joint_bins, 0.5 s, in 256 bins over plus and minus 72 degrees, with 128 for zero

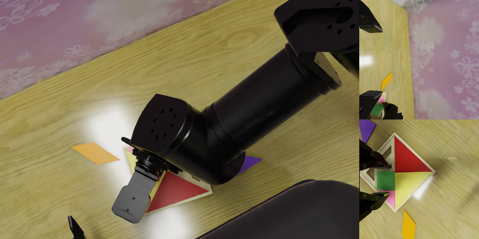R joints -56 -12 117 -93 -3 51 41, 287 2 19, 0 1 -100, 81 59 1, 50. L joints 60 10 4 -142 6 27 -4, 262 225 191, 81 -13 -57, -16 -99 1, 107. Camera 177 25 1080, 14 -7 -99, -45 -89 0

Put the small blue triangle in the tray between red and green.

129 126 125 124 133 130 132 117 128 128 128 128 128 128 128 255
